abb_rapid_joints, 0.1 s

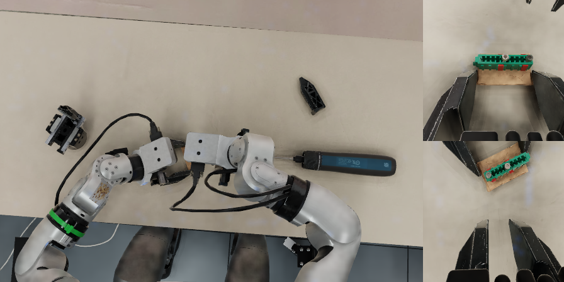R joints -70 -32 59 -7 6 69 65, 277 -9 46, 0 32 -95, 100 1 0, 18. L joints -18 42 -25 -9 -22 28 -41, 278 58 9, 36 -77 -53, -90 -43 2, 50. Camera 127 -15 1010, 19 3 -98, 15 -99 0
T_ROB_R: MoveAbsJ [-70.0,-32.4,58.9,-6.9,6.4,69.1,65.5], vmax, fine, tool0;
T_ROB_R: g_MoveTo 17.8;
T_ROB_L: MoveAbsJ [-17.8,41.5,-24.8,-9.1,-22.0,27.8,-41.0], vmax, fine, tool0;
T_ROB_L: g_MoveTo 49.5;

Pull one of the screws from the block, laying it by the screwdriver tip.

T_ROB_R: MoveAbsJ [-63.5,-32.4,52.0,-8.5,8.0,64.5,62.3], vmax, fine, tool0;
T_ROB_R: g_MoveTo 17.1;
T_ROB_L: g_MoveTo 7.0;
